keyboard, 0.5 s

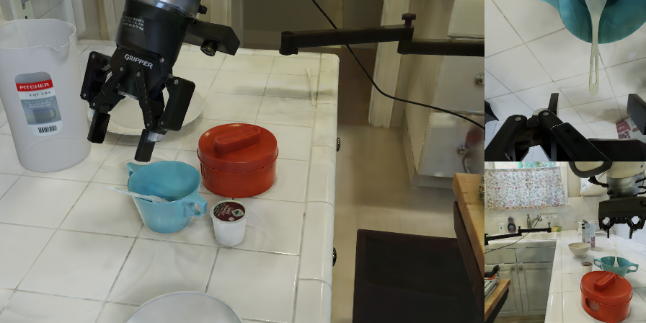R -146 334 541, -30 85 -43, 84 2 -54, 71. Camera 477, 0 55 84, 100 0 0

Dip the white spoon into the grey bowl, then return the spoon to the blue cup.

> x1
